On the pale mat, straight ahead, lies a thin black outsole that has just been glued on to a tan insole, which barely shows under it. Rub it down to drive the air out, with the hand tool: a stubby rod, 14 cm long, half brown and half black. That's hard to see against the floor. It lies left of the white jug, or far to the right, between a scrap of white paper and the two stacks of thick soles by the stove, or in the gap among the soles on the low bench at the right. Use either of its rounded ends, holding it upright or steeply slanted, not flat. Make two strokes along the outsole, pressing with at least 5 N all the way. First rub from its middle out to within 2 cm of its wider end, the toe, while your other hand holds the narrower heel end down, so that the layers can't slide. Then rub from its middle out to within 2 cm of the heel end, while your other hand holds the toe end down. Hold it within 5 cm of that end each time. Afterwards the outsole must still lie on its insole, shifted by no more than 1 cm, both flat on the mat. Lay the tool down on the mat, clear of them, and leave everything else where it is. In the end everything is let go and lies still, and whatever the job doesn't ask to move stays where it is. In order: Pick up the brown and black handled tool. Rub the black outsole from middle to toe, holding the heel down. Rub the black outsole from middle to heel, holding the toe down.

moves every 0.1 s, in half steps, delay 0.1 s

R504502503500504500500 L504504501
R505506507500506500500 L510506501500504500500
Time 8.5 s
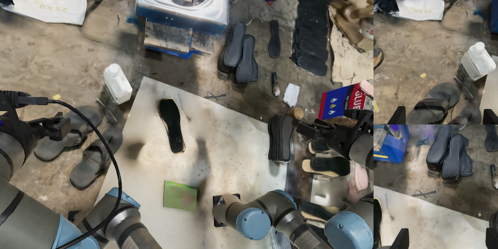C570 R646629278497587550600501504088 L464635272500588548600498503088

R519518525498524500500 L534526503500514500500
R530530541498538500500 L554540504500524500500
R548546560498560500500 L584562504500534500460
R555554567498570500500 L596570506500540502460
R562560574496578501500 L608578506500544502460
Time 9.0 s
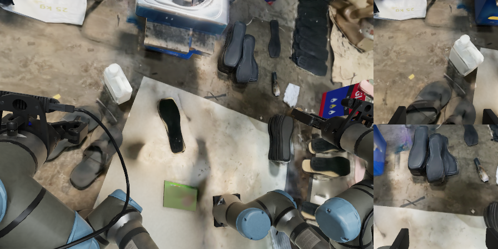C570 R653637287513587547596501471088 L477645273509588547599498484070

R562560574496578501500 L606578508500546502460
R562560576498576502500 L608578506500546500460
R562562576498576502500 L606580508500546500460
R562564576498578502500 L608580506500544500468
R562564576497578504500 L606582508500544500485
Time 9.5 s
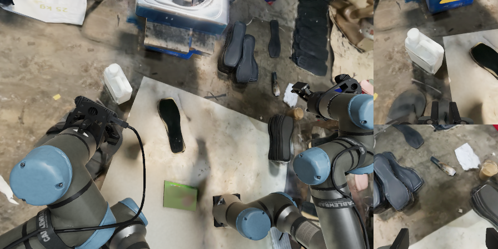C570 R667651304535589529562501421088 L501662275524588540587499450007

R560566574497578504500 L608582506500544500493
R560566574497576504500 L606580506500546500500
R560568574500578502500 L608580506500546500500
R560570574500578502500 L606580506502546500500
R560570574500578502500 L608582506502544500500
